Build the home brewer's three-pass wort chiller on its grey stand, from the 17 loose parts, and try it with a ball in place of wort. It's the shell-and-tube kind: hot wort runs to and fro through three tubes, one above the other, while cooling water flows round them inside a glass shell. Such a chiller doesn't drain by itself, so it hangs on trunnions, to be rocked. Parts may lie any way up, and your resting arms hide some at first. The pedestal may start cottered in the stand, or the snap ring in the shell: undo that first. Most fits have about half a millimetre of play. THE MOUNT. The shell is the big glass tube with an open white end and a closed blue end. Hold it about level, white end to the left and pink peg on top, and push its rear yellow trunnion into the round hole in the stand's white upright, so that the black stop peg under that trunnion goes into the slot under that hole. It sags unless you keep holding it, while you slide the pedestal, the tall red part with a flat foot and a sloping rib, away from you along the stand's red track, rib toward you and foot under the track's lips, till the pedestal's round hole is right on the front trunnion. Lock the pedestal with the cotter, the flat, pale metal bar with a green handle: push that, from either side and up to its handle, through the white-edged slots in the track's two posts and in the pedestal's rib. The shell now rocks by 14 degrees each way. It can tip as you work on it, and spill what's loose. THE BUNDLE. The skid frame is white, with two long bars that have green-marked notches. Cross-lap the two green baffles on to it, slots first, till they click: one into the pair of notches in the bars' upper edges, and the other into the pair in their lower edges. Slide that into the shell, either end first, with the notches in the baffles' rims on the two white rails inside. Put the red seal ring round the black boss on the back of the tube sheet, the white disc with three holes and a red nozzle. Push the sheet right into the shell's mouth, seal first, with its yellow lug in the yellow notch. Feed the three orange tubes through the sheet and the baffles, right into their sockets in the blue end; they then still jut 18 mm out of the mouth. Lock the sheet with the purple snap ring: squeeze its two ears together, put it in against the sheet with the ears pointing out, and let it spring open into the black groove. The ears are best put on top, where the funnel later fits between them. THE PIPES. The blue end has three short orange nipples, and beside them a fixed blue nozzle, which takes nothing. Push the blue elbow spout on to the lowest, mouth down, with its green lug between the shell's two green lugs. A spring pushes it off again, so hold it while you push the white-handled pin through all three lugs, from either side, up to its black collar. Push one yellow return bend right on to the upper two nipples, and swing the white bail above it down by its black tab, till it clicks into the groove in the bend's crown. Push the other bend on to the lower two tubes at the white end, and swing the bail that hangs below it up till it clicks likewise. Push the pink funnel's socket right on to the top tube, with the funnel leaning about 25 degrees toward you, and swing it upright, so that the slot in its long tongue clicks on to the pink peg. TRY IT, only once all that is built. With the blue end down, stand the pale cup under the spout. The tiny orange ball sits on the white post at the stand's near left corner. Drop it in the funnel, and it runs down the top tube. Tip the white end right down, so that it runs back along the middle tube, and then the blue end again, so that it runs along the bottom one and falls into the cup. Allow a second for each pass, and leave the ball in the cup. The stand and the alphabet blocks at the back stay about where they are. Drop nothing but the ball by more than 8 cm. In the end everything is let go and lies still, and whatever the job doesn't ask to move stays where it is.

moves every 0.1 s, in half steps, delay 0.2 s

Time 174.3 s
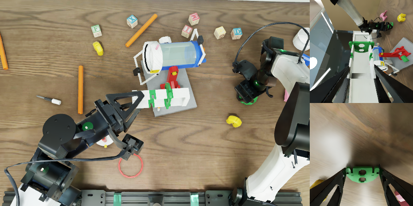C572 R586712331502600501582498557070 L497644302578512561494599487049

R501502498500500500513
R499502497500500500511
hold
hold
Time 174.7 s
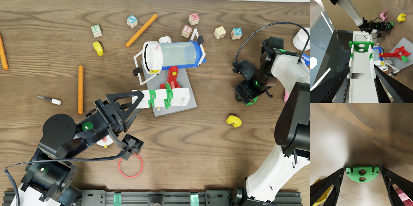C572 R586712331502600501582498557082 L497644302578512561494599487049

hold
hold
hold
hold
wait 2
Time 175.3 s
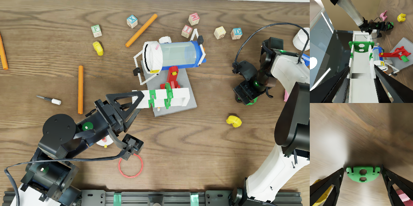C572 R586712331502600500582498557082 L497644302578512561494599487049

R500466504503500499500
R501432507507500499500
R514428498521500521500
R530426501539500543500
R538452480553498561500
